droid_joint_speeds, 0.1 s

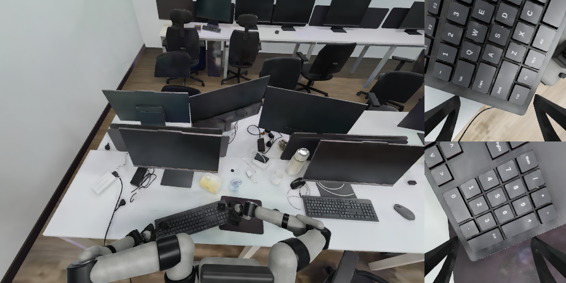R joints -45 48 -74 -120 16 52 -30, 339 -42 49, 4 31 -95, 100 -7 2, 84. L joints -38 104 -83 -122 31 12 -16, 195 350 44, 18 -22 -96, -76 -65 0, 83. Camera -50 76 1176, 64 1 -77, 5 -100 3

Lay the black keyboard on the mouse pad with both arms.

[-0.03, 0.22, -0.01, -0.06, -0.01, -0.13, -0.06, 0.09, -0.02, -0.07, -0.04, -0.17, 0.06, 0.24, 0.16, 0.10]
